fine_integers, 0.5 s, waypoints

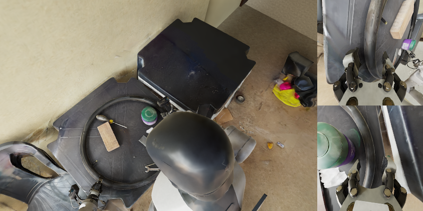R 407 -272 43, 67 -9 -74, -14 -99 0, 63. L 353 291 49, 51 -47 -72, 24 -72 65, 63. Camera 59 127 1198, 32 -31 -90, -69 -72 0
40655,-27173,4257,28764,-1975,11135,6304,35328,29061,4889,23857,5441,5583,6259

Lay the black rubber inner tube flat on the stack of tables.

40604,-27117,2073,28814,-1940,11098,6198,35994,27350,2737,23850,5457,5597,6278
